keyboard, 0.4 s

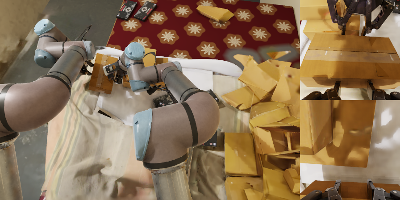R -175 936 658, -39 89 24, -14 20 -97, 50. L -308 898 669, 39 92 1, -9 4 -99, 49. Camera 940, 0 88 48, 100 0 0

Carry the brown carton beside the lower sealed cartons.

R> a1 f13 L> f13
